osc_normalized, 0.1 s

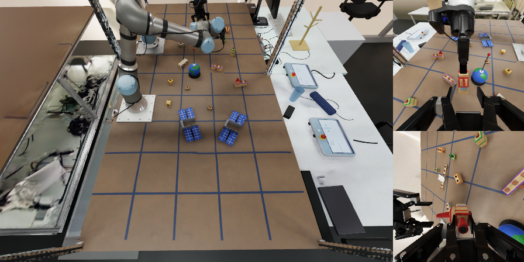R 502 83 236, -18 68 -71, 19 -69 -70, 31. L 480 166 274, 19 -69 -70, -97 -26 0, 55. Camera 434 -1131 991, -1 49 -87, 100 -1 -1

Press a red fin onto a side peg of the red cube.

[0.000, 0.000, 0.000, 0.000, 0.000, 0.000, 0.99, 0.011, 0.050, 0.030, 0.091, 0.037, -0.008, -0.27]
